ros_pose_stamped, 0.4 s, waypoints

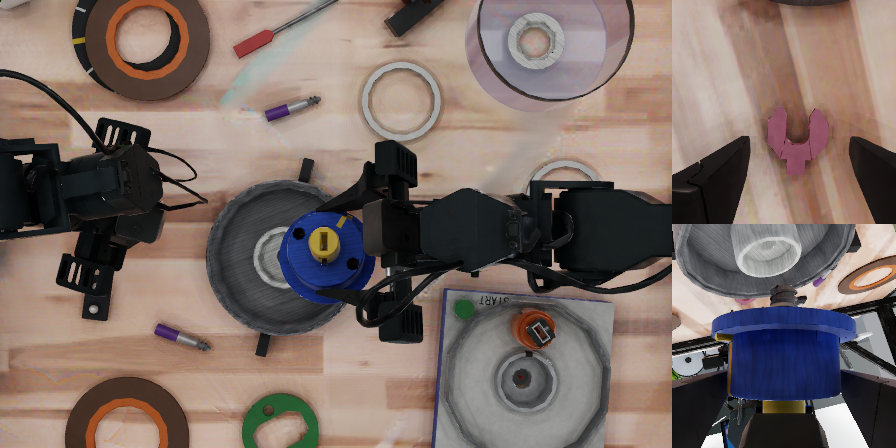R -21 10 163, -12 87 -48, -98 -1 22, 74. L 16 228 33, -7 -25 -97, -97 26 0, 53. Camera 4 6 856, 0 0 -100, 1 -100 0
right_pose: {position: {x: -0.0210, y: 0.0101, z: 0.1631}, orientation: {x: -0.573, y: 0.643, z: 0.423, w: 0.283}}
right_gripper: {position: 0.0740}
left_pose: {position: {x: 0.0158, y: 0.2279, z: 0.0332}, orientation: {x: 0.605, y: -0.786, z: 0.079, w: 0.103}}
left_gripper: {position: 0.0525}

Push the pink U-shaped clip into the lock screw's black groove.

right_pose: {position: {x: -0.0212, y: 0.0102, z: 0.1632}, orientation: {x: -0.573, y: 0.643, z: 0.423, w: 0.283}}
right_gripper: {position: 0.0321}
left_pose: {position: {x: 0.0150, y: 0.2240, z: 0.0099}, orientation: {x: 0.596, y: -0.792, z: 0.078, w: 0.103}}
left_gripper: {position: 0.0533}
